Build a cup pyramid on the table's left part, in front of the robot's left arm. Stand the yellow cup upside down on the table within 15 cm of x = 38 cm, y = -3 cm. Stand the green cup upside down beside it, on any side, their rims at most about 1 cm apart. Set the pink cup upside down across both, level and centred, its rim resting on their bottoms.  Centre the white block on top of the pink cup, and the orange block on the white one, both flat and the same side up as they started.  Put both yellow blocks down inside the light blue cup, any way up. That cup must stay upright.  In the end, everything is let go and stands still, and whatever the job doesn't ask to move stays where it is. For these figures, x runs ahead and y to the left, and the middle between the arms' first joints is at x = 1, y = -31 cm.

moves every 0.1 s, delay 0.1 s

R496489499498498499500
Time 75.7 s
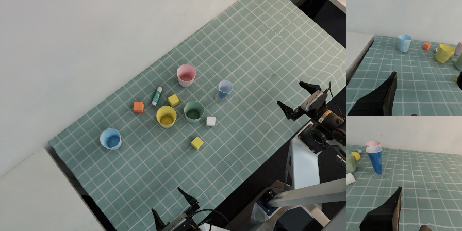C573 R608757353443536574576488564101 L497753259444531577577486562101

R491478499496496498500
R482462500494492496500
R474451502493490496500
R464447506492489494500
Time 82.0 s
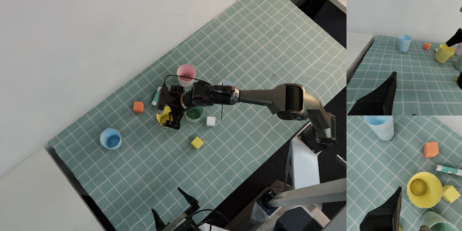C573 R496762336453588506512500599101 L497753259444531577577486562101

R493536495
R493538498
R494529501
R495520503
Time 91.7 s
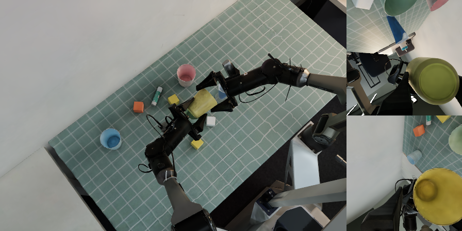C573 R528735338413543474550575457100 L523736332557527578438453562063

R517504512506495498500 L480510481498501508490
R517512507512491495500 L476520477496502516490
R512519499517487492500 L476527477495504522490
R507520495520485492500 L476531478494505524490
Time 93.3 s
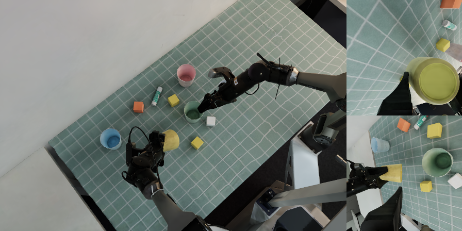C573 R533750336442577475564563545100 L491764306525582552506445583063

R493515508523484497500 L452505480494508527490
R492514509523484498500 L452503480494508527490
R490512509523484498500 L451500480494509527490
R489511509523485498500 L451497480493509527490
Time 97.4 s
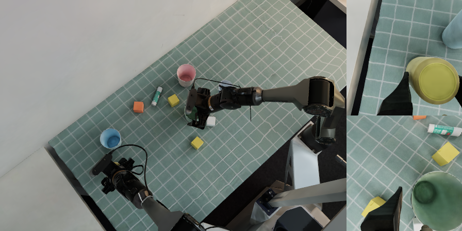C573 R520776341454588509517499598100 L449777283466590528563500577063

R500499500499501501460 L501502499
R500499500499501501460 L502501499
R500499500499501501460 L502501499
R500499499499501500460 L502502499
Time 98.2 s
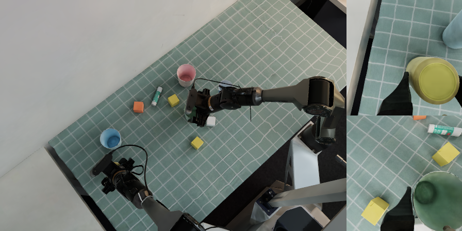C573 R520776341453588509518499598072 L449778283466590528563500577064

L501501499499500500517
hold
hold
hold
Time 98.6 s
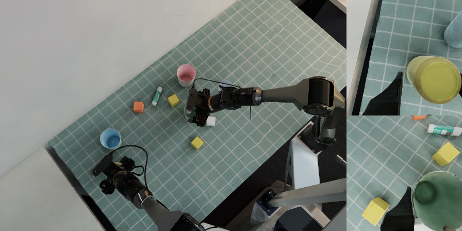C573 R520776341453588509518499598072 L449778283466590527563501577082

hold
R500490500 L500490501
R499481501 L500480501
R502470500497503500490 L501464500
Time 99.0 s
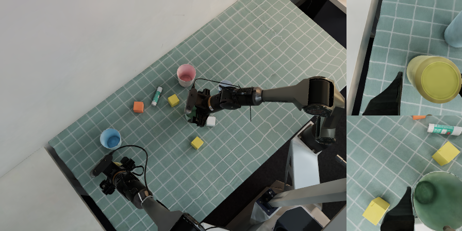C573 R520776340454588509519500598072 L449778282466590526563501578082

R503461499494505501490 L501450501
R506467498490509502490 L510449504504499497508
R508478499488511502490 L520454507506497492508
R508487500489510501490 L523464508507496491505
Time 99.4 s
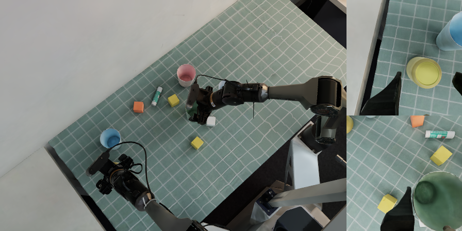C573 R521766339454589505525508596072 L450765283467590527562499579087

R509492499487512501490 L529476513509495487500
R510495497484513500490 L534484518511494484500
R511495496482515501490 L538490522512492480500
R511496496481515501490 L539493525513492479500
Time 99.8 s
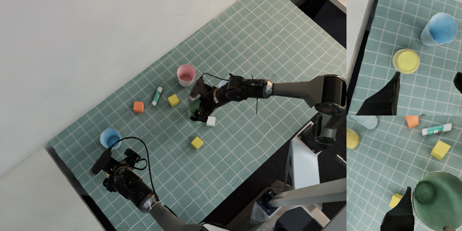C573 R523764338453588497539523589072 L459759286478592533556484582090

R511495496481516501490 L539492526513491479500
R510494495481516501490 L538492526513491479500
R509492495481515501490 L539491525512492478500
R508491495481515501490 L540490524512492478500
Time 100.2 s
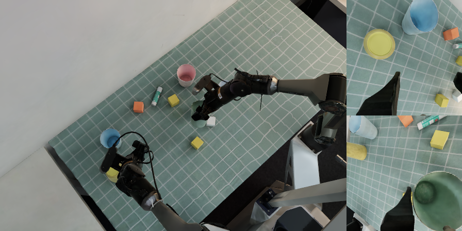C573 R526762336451586487554542573072 L470758294495590543541462583090

R507490496481515501490 L541489523511493477500
R507490496481515501490 L540487523511493477500
R506489496481515502490 L540484523511493477500
R505488496481515502490 L539482523510494476500
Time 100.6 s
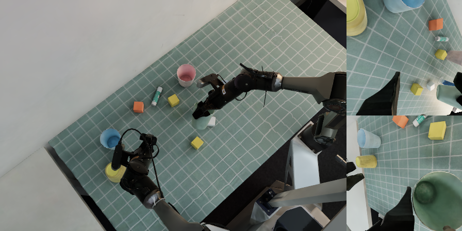C573 R527759334447582478565556552072 L481755302511584554522445581090

R504487497480514502490 L538480522510494476500
R504486497480514502490 L538478521510495476500
R504485498480514503490 L537476520510495476500
R504485498480514503490 L536475520509495475500
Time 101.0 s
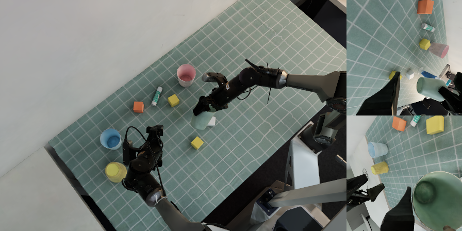C573 R528755334440575471570566526072 L492750309525573563500435576090

R503484499480514503490 L535472519509495475500
R503483499480514503490 L533471518509496475500
R502482501480514503490 L532469517509496475500
R502481502480514504490 L531468516510497475500
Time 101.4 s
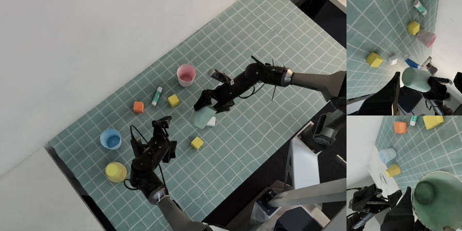C573 R528750334433566467570571498072 L501743315537559571477431569090

R502480503480513504490 L529467515510497474500
R502479503480513505490 L527467514509498474500
R502480504481512505490 L521479511508500479500
R502482504483511505490 L515491508506501484500
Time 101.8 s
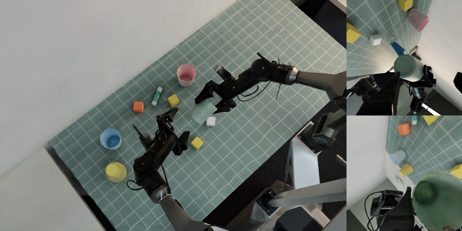C573 R528744335424555465565571471072 L509735320546541578456434561090

R502484504486508504490 L511500505504502489500
R502487503489506503490 L507500503503503493500
R503488503490505503490 L506498501503503496500
R503489502491505503490 L505496500503502498500
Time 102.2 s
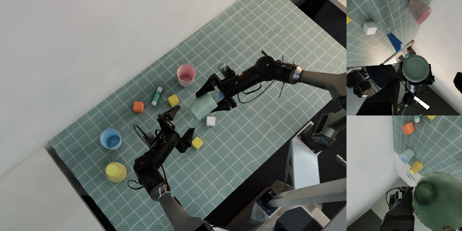C573 R528740337418547466558567453072 L511735322550534579449438559090

R503490502491504503490 L504496500503502499500
R502490502492504503490 L503496500503502499500
R502492501494503502490 L503495500503502499500
R503495500497501502490 L503496500
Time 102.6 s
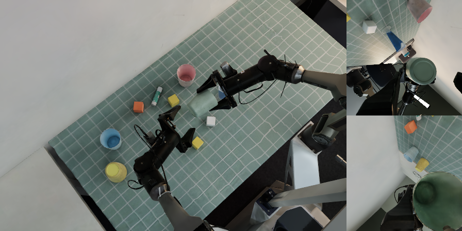C573 R528737338415542467553564444072 L512735322551533579449437559090

R503497499 L502498500
R503498499
R503498498
R503498498
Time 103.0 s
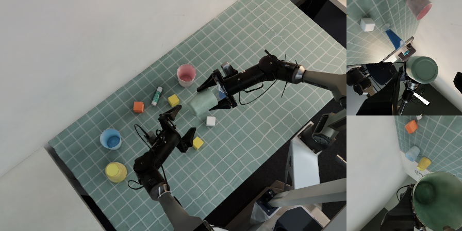C573 R528736338414540468552563441072 L512734322552531579449437558090

R502499499
hold
hold
hold
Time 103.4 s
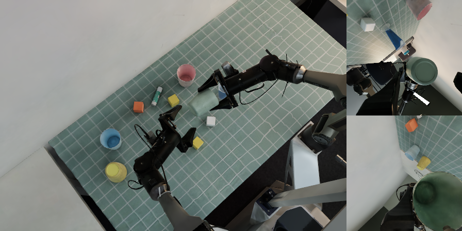C573 R528736338414540467552563442072 L513734322552531579449437558090

hold
L510501512500501499500
L520502523500502499500
L524501527501503499500
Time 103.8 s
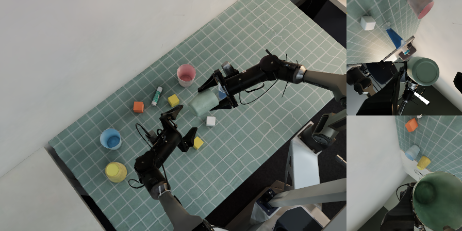C573 R528736338414540467552563443072 L515735323554531578449438560090

L522498526501502499500
L515497520
L510497516
L503497511
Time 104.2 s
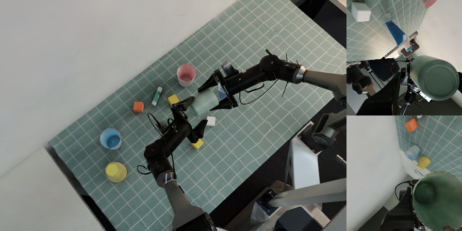C573 R528736338414540467552563443072 L523736330558529576451438562090

L499497507
L497497505
L497497504
L497497504500498501460
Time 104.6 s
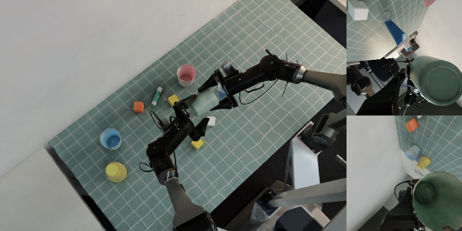C573 R528736338414540467552563443072 L524736331558529576451438561090

L497497504500498501460
L497498503500498501460
L499500501500499500460
L499500501500499500460
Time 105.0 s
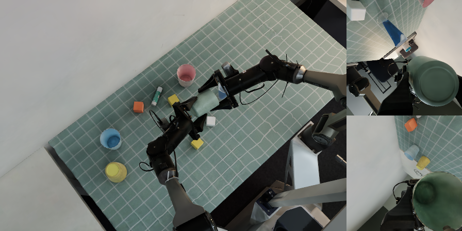C573 R528736338415540466552563443072 L524735332557529577450438561063

L499500500500499500460
R499499500500500500529
R499499501500500500529
R499499500500500500523
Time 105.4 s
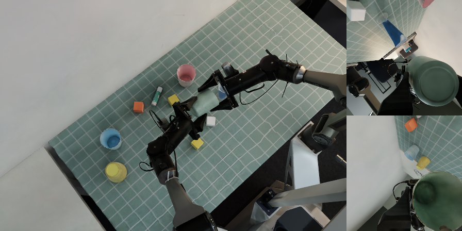C573 R529736338415540467552563443086 L523735332556530577450438560063

R499499500500501500505
L502499499
L502499499
L502499499
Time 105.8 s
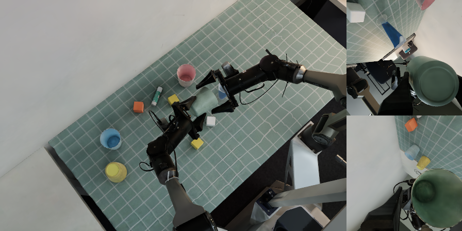C573 R528736338415540467552563442100 L523735333555530578450438560063

R506495506 L495500493
R511490511 L487500487
R515491515505496499500 L481508478498503507490
R516493515511492497500 L477516472497504515490
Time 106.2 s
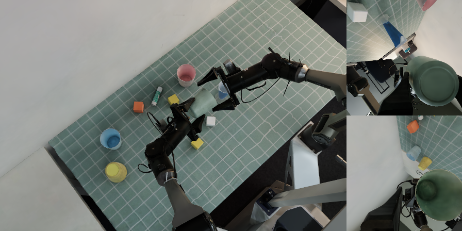C573 R530734340414540468551564442100 L521736331556530577449439560063

R512498509509492497500 L486514478497504514490
R506505505512490496500 L487518478496505517490
R502510504515489495500 L486522476495505520490
R498515506519487495500 L482527472494506524490
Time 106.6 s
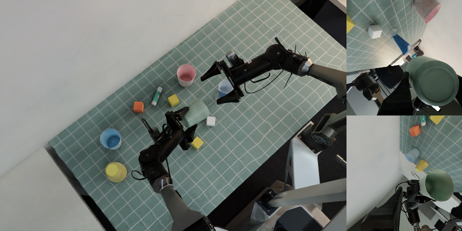C573 R532732344417545467556569453100 L516740323554541574460435565063

R496520507521485494500 L477530471493506526490
R495522507521484494500 L473529472493506526490
R495523506522484493500 L472527471493506526490
R495522507522484493500 L470525471493506526490
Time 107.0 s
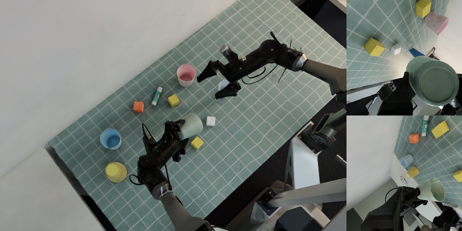C573 R530735348423556468563574477100 L510749314547559566482433572063

R495522509522485493500 L469524470493506527490
R495521511522485494500 L467522469492506527490
R496522512521485494500 L465521469492506527490
R495521514522485494500 L464518469492507526490
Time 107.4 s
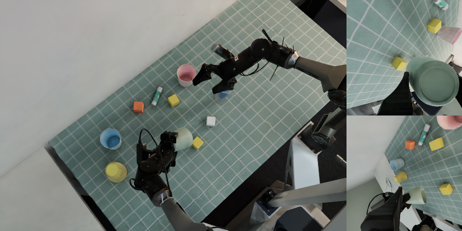C573 R528740351431566472568573504100 L502756304534575557505438578063

R495520515522485493500 L463516468492507526490
R494519517522485493500 L462513468492508526490
R495519517522485493500 L461511468491508526490
R495519518522485493500 L461508468491508526490
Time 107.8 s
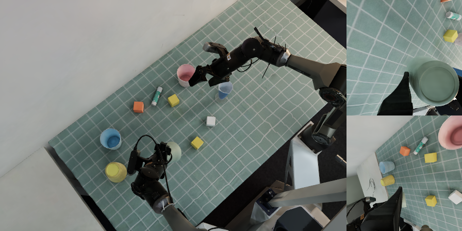C573 R525744356438575479569566531100 L493761294519586547526449582063

R495518518522485493500 L460506468491508526490
R494517520522485492500 L460504467490509525490
R494516521522485492500 L460502468490509525490
R494514522522486492500 L460500468490510525490
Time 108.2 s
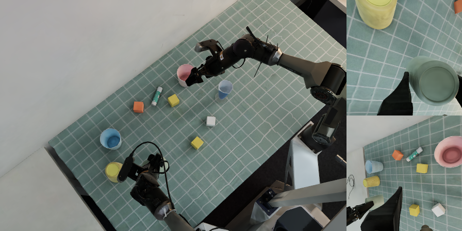C573 R523747362444582489566552554100 L483763284501593536544467583063

R494514523522486492500 L460498468489510525490
R493513523523486492500 L461503470489510524490
R493512524523486492500 L462508472489510523490
R492511524523486491500 L473518481493507517490
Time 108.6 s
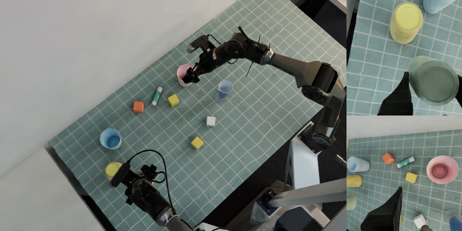C573 R520749369450587501559533573100 L472765274483595526558489580063

R491510525523487491500 L483523490497504511490
R495509518516491493500 L489517497499502506490
R496515516514492494500 L492510500500501504490
R496518515513492494500 L492503501500501503490
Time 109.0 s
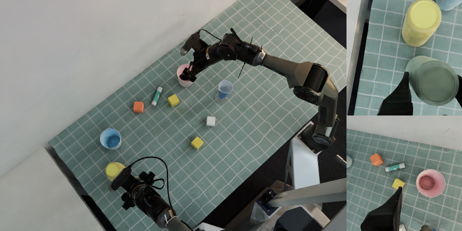C573 R517751375455588514551513585100 L469771270475594523563498578063

R494519516514492495500 L493501500
R495518513510494496500 L493501500
R496516508506496498500 L493501500
R498515504504498499500 L494500500
